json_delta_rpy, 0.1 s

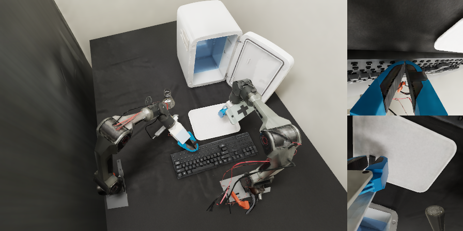R 361 -252 56, 8 1 -100, -52 85 -3, 30. L 173 -76 31, -40 -56 -73, 64 -74 22, 0. Camera -135 26 955, 48 0 -88, -2 -100 -2

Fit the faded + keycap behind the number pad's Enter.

{"right": {"position": {"x": 7.4, "y": -1.7, "z": -2.6}, "rotation": {"roll": 0.5, "pitch": -0.1, "yaw": -3.5}, "grip": 0.23}, "left": {"position": {"x": 0.0, "y": 0.0, "z": 0.6}}}
